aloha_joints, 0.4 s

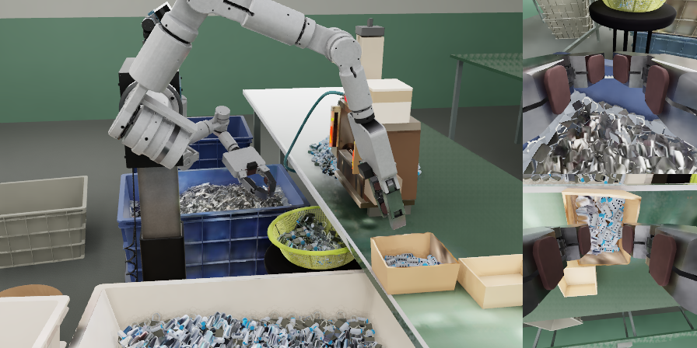R joints 56 83 -86 -78 -3 -48 -2, 592 -518 173, 34 8 -94, -1 100 8, 53. L joints -86 -73 50 -92 -82 105 90, 426 406 -130, 40 -82 -41, -91 -40 -9, 18. Camera 84 -1769 769, 13 93 -34, 99 -14 0
[-1.507, -1.283, 0.871, -1.597, -1.431, 1.829, 1.578, 0.17, 0.977, 1.454, -1.507, -1.366, -0.051, -0.837, -0.042, 0.52]

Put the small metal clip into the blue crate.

[-1.410, -1.158, 0.745, -1.455, -1.361, 1.849, 1.630, 0.17, 0.977, 1.454, -1.507, -1.366, -0.051, -0.837, -0.042, 0.52]
